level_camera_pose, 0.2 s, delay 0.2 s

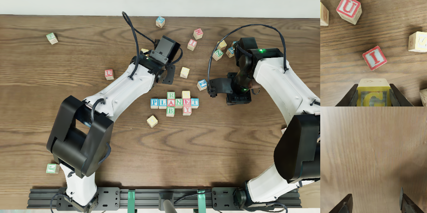R 260 695 274, 1 100 -2, 2 2 100, 45. L 18 691 368, 12 88 46, 98 -3 -21, 30. Camera 787, 2 95 32, 100 -2 0
R565674318501600498502502600045 L505673342512588546598497479030

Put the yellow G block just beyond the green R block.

R571670318500600500499500600046 L511675339506587550600497495019
